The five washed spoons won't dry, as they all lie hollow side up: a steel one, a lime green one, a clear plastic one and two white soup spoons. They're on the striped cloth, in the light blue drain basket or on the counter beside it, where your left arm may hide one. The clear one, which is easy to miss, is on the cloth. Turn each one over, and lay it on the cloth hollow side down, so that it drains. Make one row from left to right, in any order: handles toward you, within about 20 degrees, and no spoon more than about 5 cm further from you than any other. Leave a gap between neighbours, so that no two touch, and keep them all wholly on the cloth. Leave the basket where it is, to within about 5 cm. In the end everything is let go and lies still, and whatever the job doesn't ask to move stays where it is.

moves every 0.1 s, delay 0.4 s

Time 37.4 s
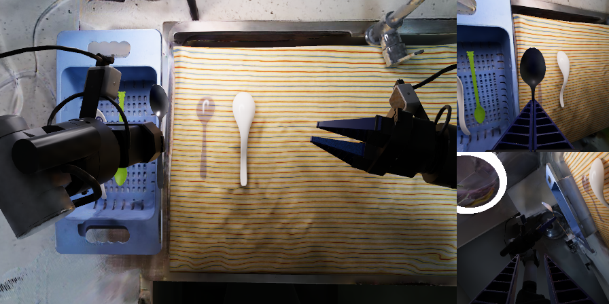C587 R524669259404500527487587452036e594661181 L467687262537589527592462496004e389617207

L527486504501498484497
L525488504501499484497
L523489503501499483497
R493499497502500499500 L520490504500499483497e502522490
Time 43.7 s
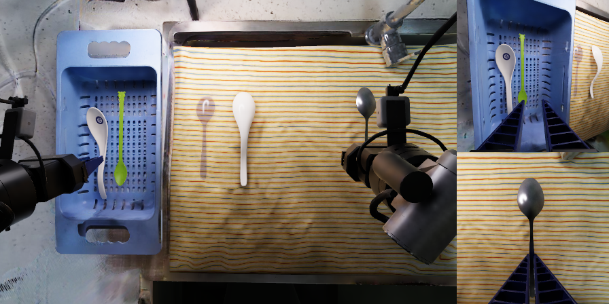C587 R551708255495595532600505499008e604648195 L436698252536587533592461503027e379613178

R503503500500501499522 L498510500497502514500
R501499501500500500516 L498509501497501515500
R501497501 L500508501497501515500
R501490501 L500507501498501511500
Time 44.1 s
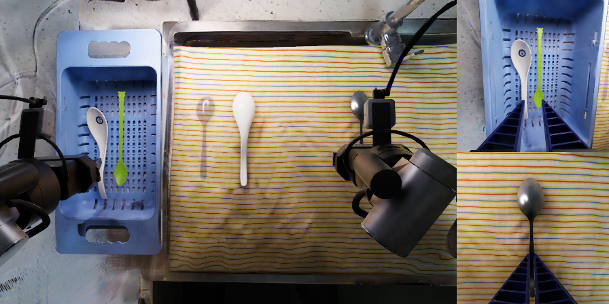C587 R552715254500595531600500499010e602650197 L433703251516594530598482503027e381620185

R501484501 L499507502498500508500
R500488502e505489508 L497504501499499505500
R500490501e506488509
R499489500 L498499501
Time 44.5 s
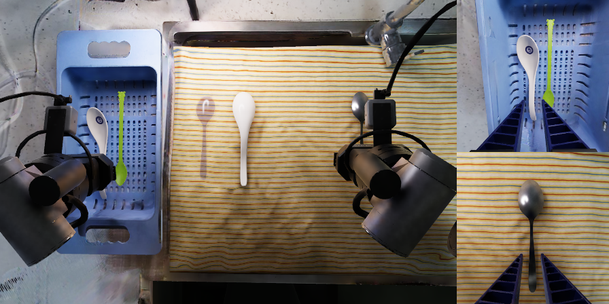C587 R552715254500595531600500499028e602648198 L433707251497597526600503501027e386629194

R499489500 L498500501
R500490501 L498500501
R500492501
R500492501e505488508
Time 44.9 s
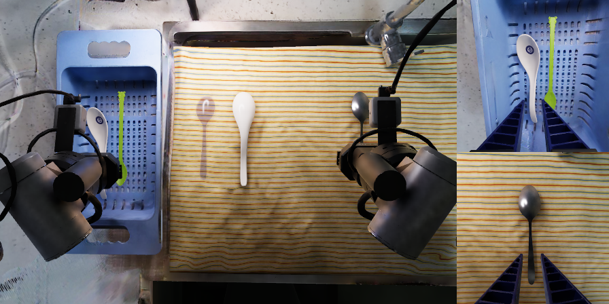C587 R552711254500595531600500499028e604645200 L433709251492597525600508501027e389632197

R500493501e506486509
R500493501
R499494500
R500496500
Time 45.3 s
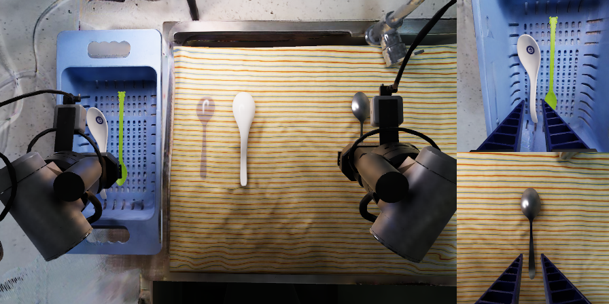C587 R552707254500595531600500499028e605644201 L432709251492597525600508501027e389632197

R500498500e502495503
Re502495503
hold
hold
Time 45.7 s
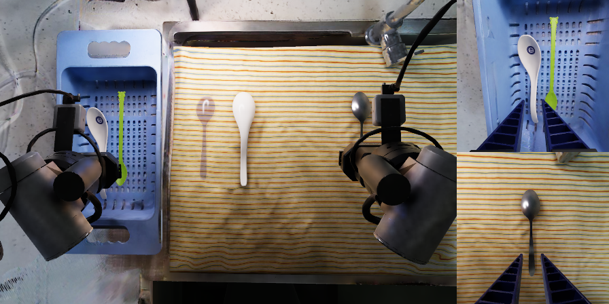C587 R552705254500595531600500500028e606640203 L432709251491597525600509501027e389632197

hold
L499508500500500498500
L499516500500500497500
L498518498499500497500
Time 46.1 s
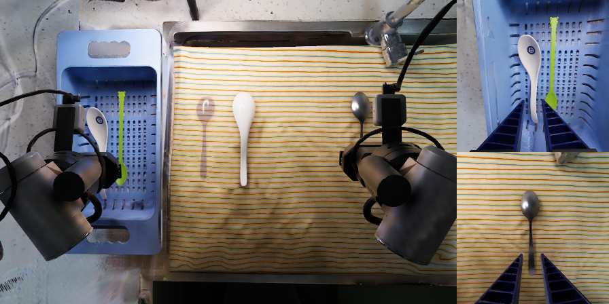C587 R552705254500595531600500499028e607639204 L432709251491597525600509501027e389632197

L500516498499500497500
L500513498
L500511498
L501509499
L501508499
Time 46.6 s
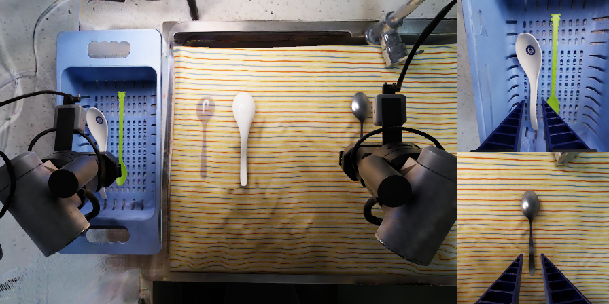C587 R552705254500595531600500499028e607639204 L432714252495597525600505501027e388633195

L501507499
L501505499
L502505499
L502506499
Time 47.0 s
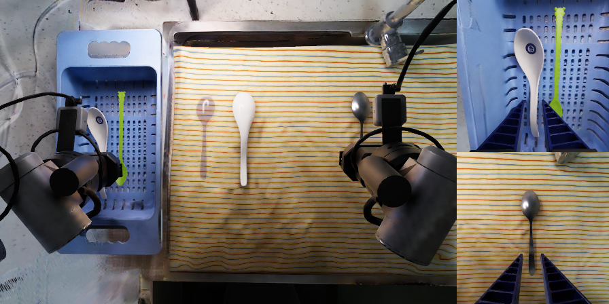C587 R552705254500595531600500499028e607639204 L431718252495597524600504502027e389634194

L501505499
L501503499500501499473
L501502499500501499473
L500501499500500499486
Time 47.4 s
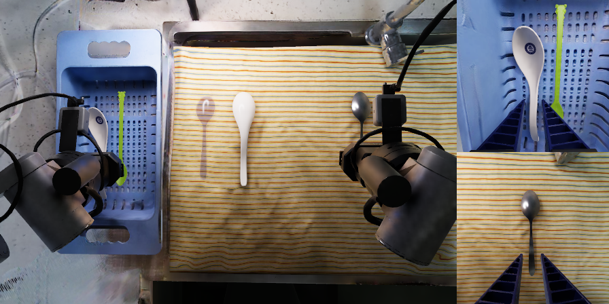C587 R552705254500595531600500499028e607639204 L431720252495597524600504502027e389635194

L500501499500500499489
L500501499500500500489
L500501499500500500489
hold
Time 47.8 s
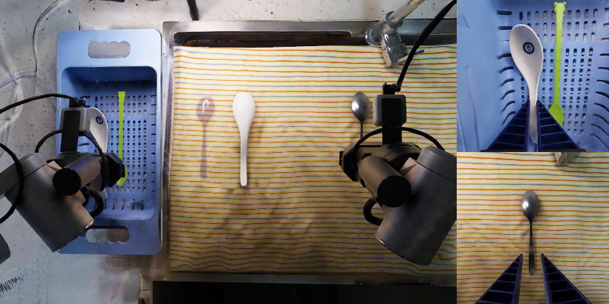C587 R552705254500595531600500499028e607639204 L432721252496597525600504501011e389636193

hold
hold
hold
R500500500500500500509 L501492499
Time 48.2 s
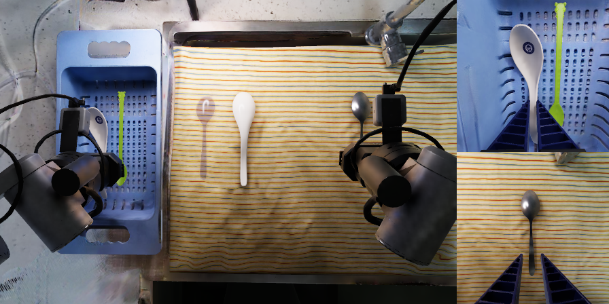C587 R552705254500595531600500499028e607639204 L432721252496597525600504501011e389636193

R500500501500500500509 L501483499
R500500500500500500505 L501471502
L502464504
Re502491505 L503469505
Re503490506 L510471506502500497490
L516469505502500494490
L517466508503500493490
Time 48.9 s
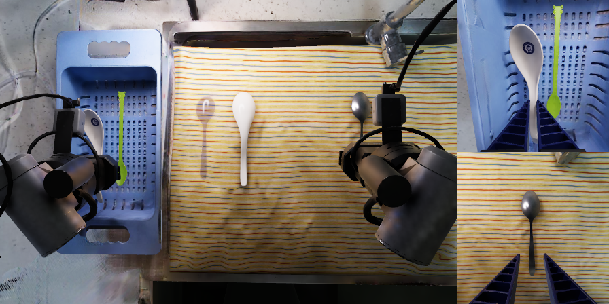C587 R552704254500595531600500499036e607639204 L431714250496597523600504501011e388632194

L522470508503500492490
L527473509504500490490
L523479507503500491490
R498491501500501504500e508487500 L524482508503500489490e501506498
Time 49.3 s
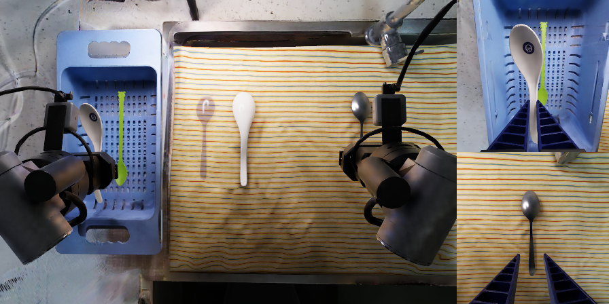C587 R552705254500595531600500499036e608637205 L436702251502597524600498502011e386627195

R497483500501501507500e514483495 L528481509504500487490e502508496
R495475502503500512500 L531482508504499486490
R490473500503500517500 L532483507503499485490
R489472500504501517500 L532485507502500485490
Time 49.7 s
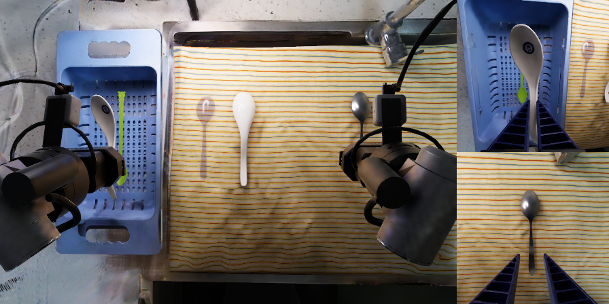C587 R552704254499595531600501499036e609636204 L445692254514595527599485502011e386625196

R486473499503501517500 L531486509502500486490
R483475499502500518500 L532486509502500486490
R482476500502500518500 L532486508502500485490
R481478499502501518500 L532487509502500485490
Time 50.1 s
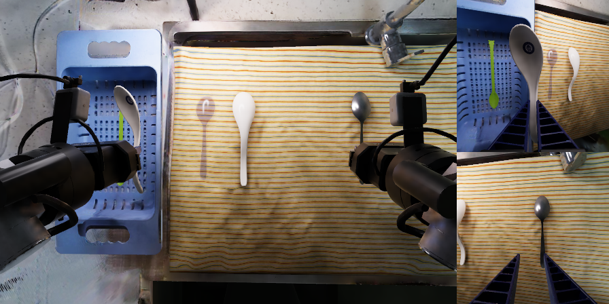C587 R549696254484593534598518499036e615629200 L457686256531590530594467502011e386628194

R479479499502501518500e504504481 L531488508502499486490
R478481499501500518500e501510484 L531489508502500485490e513523498
R476482500500499518500 L530490507501500485490e514523498
R478485503500500518500 L526490507500500485490
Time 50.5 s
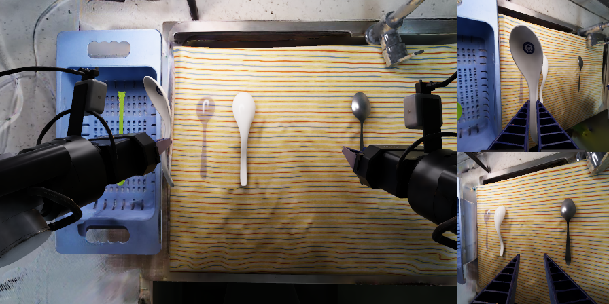C587 R540684254457582537589546500036e621624190 L472680259551580532584446501011e389635194

R478487504499500518500 L524490507501500486490
R479490503499500518500 L521492507501500486490
R480491504499500518500 L521492505500501485490
R482493504498499518500 L518494506499500485490
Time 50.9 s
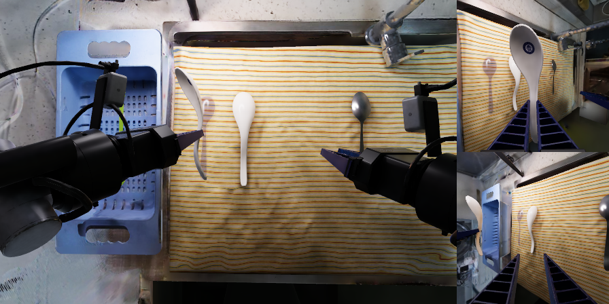C587 R530675253436567538573568502036e621627183 L485676261567566533570429500011e394643194

R483495505498499518500 L517494506500500486490
R485497505497499518500 L515495505500501486490
R486499504497498517500 L514495504500501486490
R487500505497498517500 L512496505499501486490
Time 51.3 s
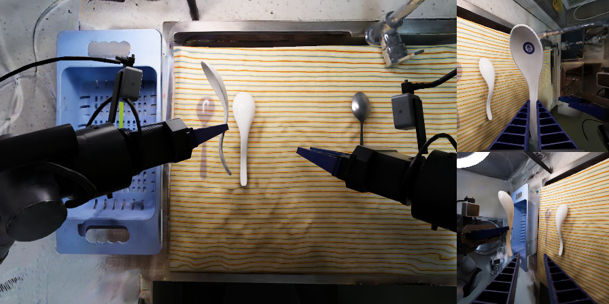C587 R520670253420548535552585504036e617636180 L494673263580551531554416499011e399650192

R488501505497497517500 L511495505499501485490
R489502505497497517500 L509496505499501486490e523517496
R490501506497497517500e468525505 L508496505499501486490
R491502506497498511500 L507496505499502486490
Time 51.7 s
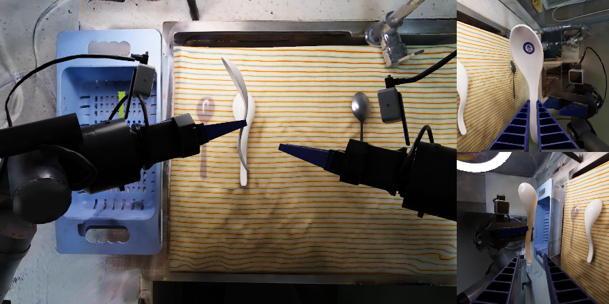C587 R513668254409528532531595503036e610647179 L500671264589535530538407498011e404656190

R492502506498499506500 L507497504499502487490
R495501503499499503500 L504497504499501492490
R495502502 L503498504499500495490
R495502502 L503497503500500496490
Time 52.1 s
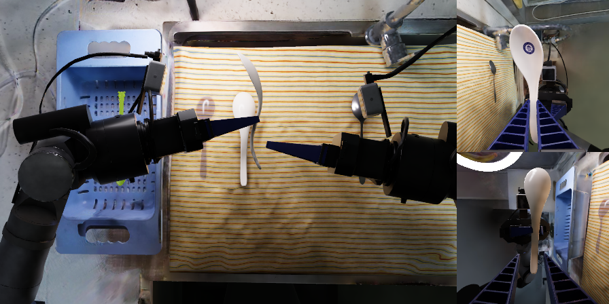C587 R507667256403504525504600501036e598659180 L505669265596513526514401499011e414663189

R495502502 L504497502500501496490
R495502502 L502497502
R494502502 L500498502
R495501502 L499498502
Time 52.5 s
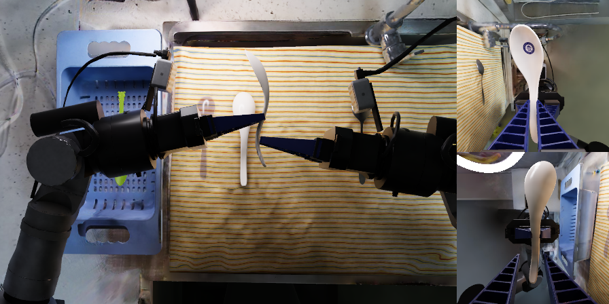C587 R505667257403500524500600500036e594661182 L508668266597503524503400500011e420665189

R497501502500500500464 L499498502
R498501501500501500464 L499498502
R499502501500501500477
R499500500500500500489
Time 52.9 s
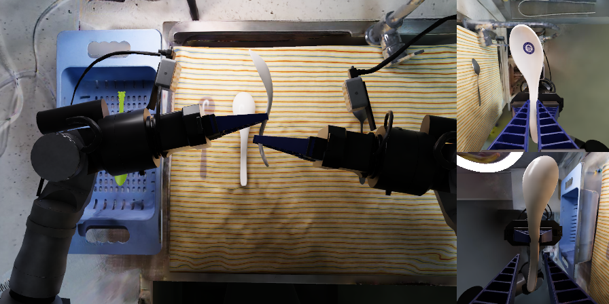C587 R503667257403500524500600500036e593661182 L508668266597500523500400501011e421666190

R499500500500500500490
R499500500500500500490
L500501500500500500518
L500500500500500500518
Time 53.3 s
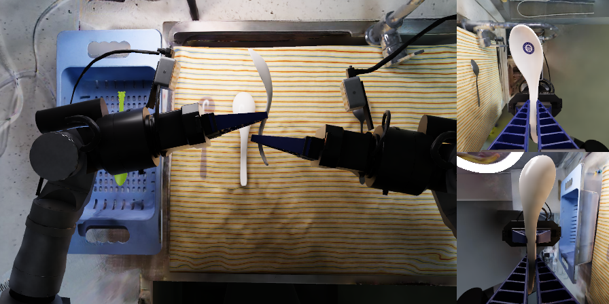C587 R502667258403500525500600500011e593661183 L508667266597500523500400500011e421666190

R508500498 L492500498500500500516
R517501496 L483499495500500500505
R522504496501502493490 L473501494500500502500
R522507496501503488490 L469501493500500503500
R521507495503504485490 L467503494500499508500
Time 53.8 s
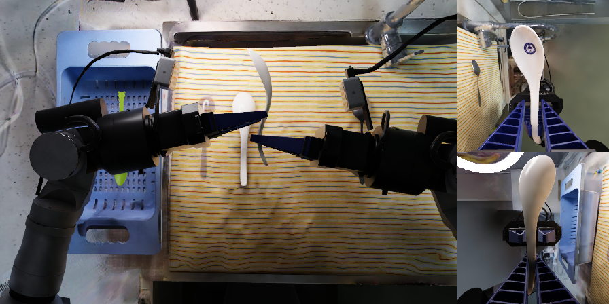C587 R502667257403500525500600500011e594661182 L508667266597500523500400500027e420665190

R520510495503504482490 L467505493499500512500
R518511494504503481490 L467506494499500514500
R517512495504503481490 L468507495499500515500
R516514494503503481490 L469508494499501514500
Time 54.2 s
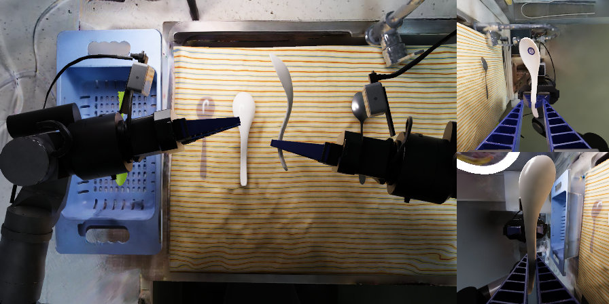C587 R510669256404511528511599501011e600657179 L497668264597505523505400500030e414663187

R514515493502502482490e516480498 L469510495499501514500e483485499
R512516493502501482490e512483502 L469512496498501514500e485486499
R513517495502501481490 L469512496498501514500
R511516495502500481490 L469514497499501515500
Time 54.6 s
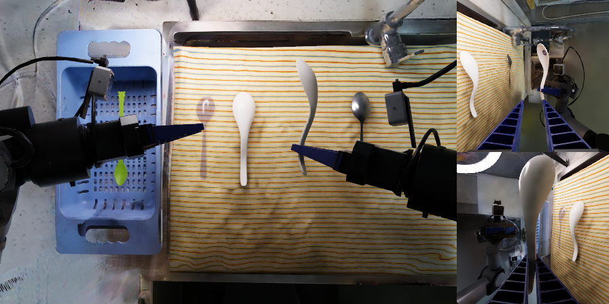C587 R518675254413535534539592503011e611647176 L483671262594525523525403502030e403656185

R510517495502500481490 L470515497499501514500
R509518495501499481490 L471516497498501514500
R508518495500499481490 L471518497498501514500
R508519496501499481490 L474519498498502514500
